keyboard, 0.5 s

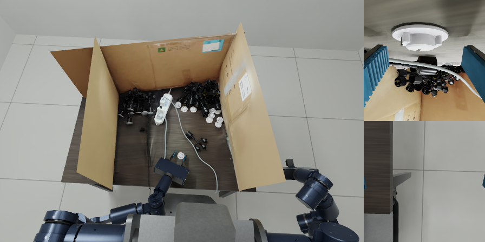R 482 1057 211, 0 95 32, 100 1 -1, 92. L 11 1200 314, 36 50 79, -91 1 41, 57. Camera 1221, 2 92 40, 100 -2 0

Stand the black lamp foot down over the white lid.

L> d4 r30 w7 k4 q5 l3 x12
